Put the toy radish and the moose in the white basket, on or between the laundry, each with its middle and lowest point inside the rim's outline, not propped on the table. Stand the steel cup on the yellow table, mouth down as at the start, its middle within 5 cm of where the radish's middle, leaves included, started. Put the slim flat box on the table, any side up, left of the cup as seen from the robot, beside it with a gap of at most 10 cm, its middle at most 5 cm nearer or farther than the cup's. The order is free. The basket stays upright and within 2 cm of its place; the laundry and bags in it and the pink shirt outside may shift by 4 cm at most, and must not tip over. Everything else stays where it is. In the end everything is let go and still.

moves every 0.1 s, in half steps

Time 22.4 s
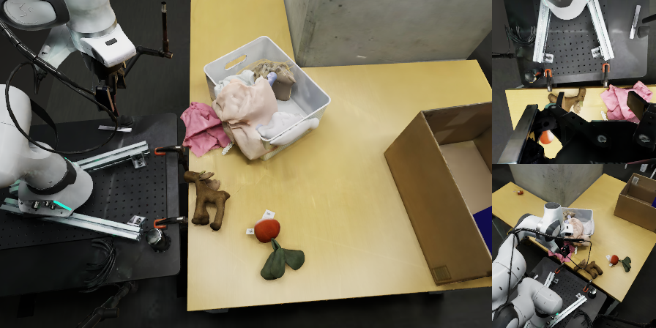C564 R425658368492599489498511599089e316588341

R516520490501502498500
R533540483501506498500
R563574467504510495495
R586600453504514495495
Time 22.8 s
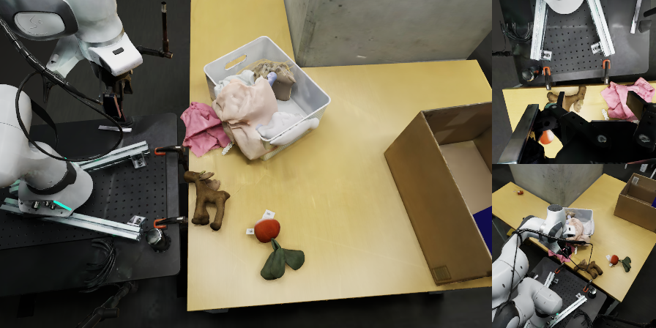C564 R429664367493599491500510600085e319586342

R603622439504516495492
R613634434504518495500
R617638432504518495492
R620640432503516497500
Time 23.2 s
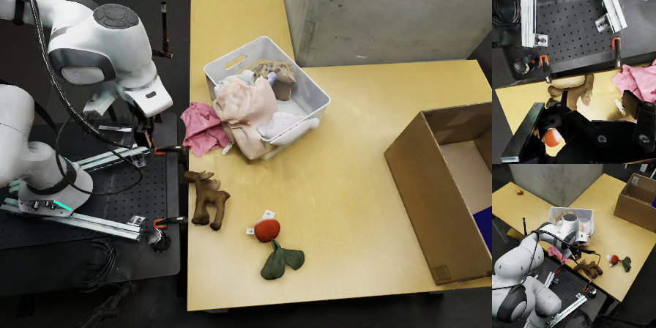C564 R445683358496600494511506599077e335579346

R620640432503516497493
R621640433504516498500
R624640436505516497493
R630638435505516497500
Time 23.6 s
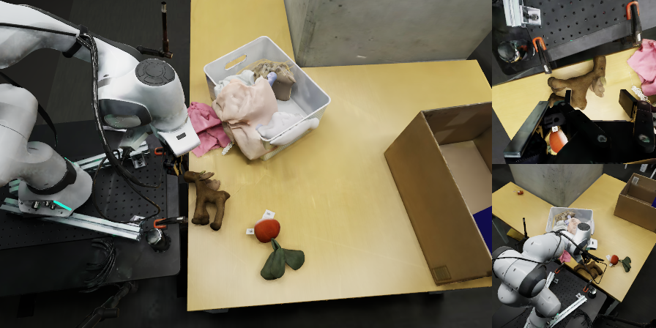C564 R460703348499600497520503598070e360574346

R625628441504516498494
R616620445504514498500
R599594456504510498500
R581572464501508498500
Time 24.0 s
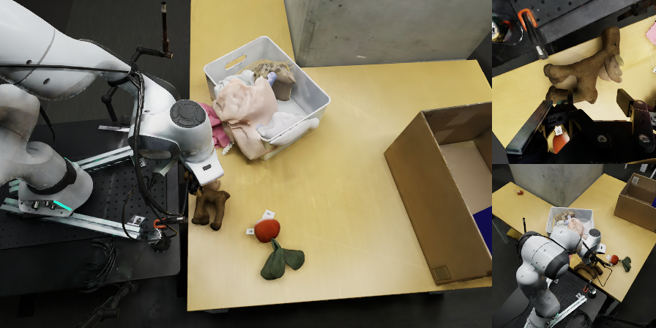C564 R473720341499600500527500596065e385577343

R556542477
R539518486
R526502491
R519494490
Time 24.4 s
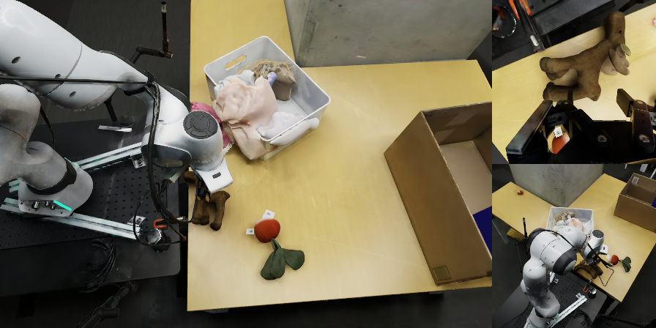C564 R477725340499600501528499596065e393580342

R515492492
R511496491
R507498492
R503500497
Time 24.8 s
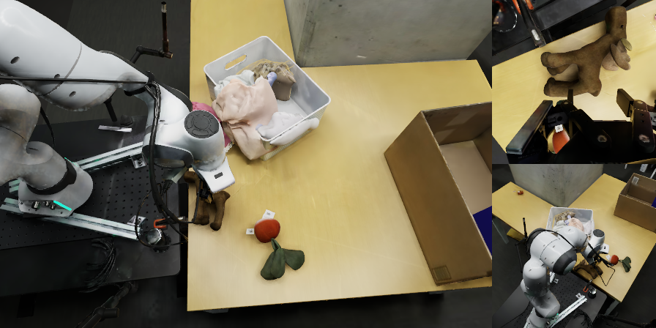C564 R479724339500600500528500596065e393580341

hold
hold
hold
R495532503
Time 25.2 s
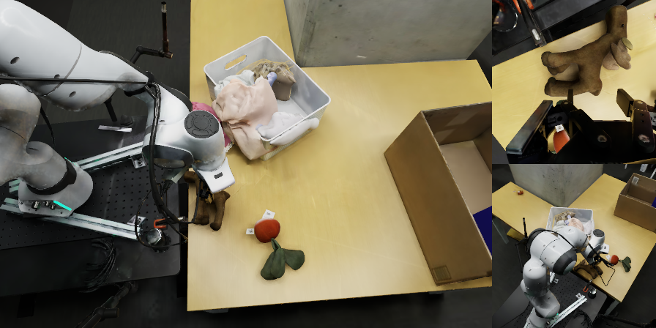C564 R479724339500600500528500596065e394580341

R488560505500498500500
R483588507
R479602509502496501500
R483602507
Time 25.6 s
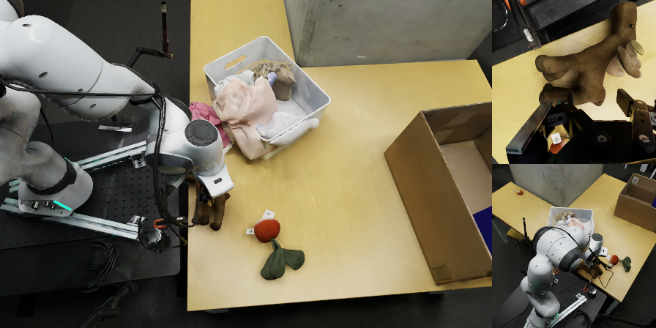C564 R478735340500600500527500596065e401584340

R488596505
R493580502
R497568500
R503542500
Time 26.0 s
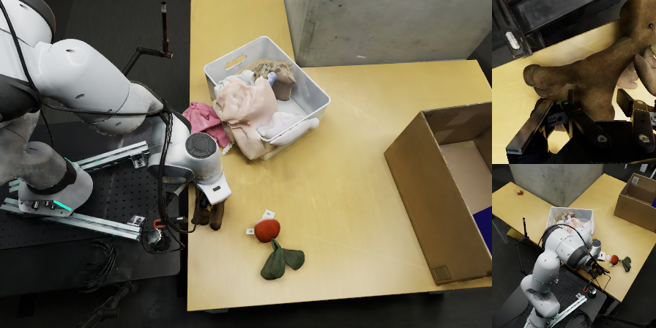C564 R476747340500600501527499596065e410589339

R503522500
R504508501
R504500501
R503498500498500499460
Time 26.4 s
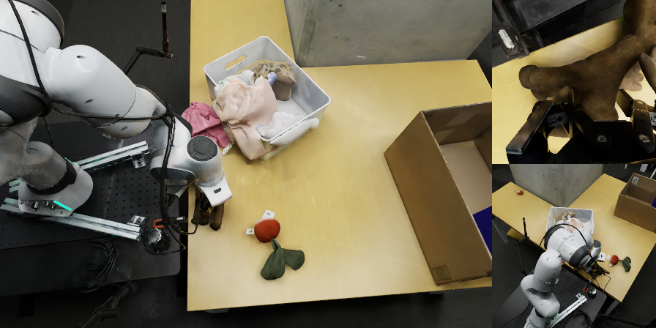C564 R477749340500600501527499596063e412591339

R502498501498500499460
R500498500497500500460
R499498502499500502460
R497500500500500500460
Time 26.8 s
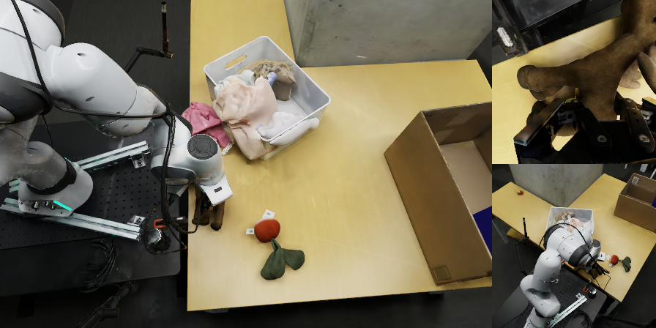C564 R477749340500600500526500596044e412591340

R496500499500500500460
R496500499500500500460
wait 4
R496464499
R496430499
R496410499
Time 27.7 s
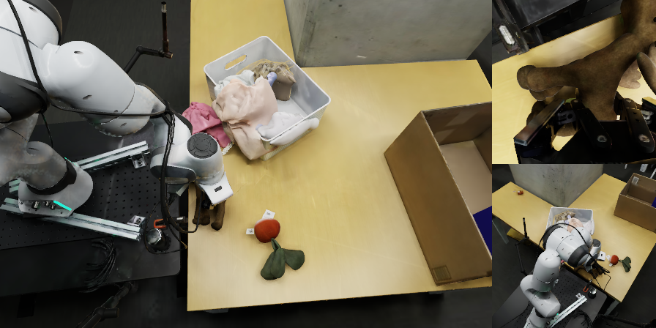C564 R478747340501600500526500596044e410590340

R492400501
R487420502
R483446504
R482470506
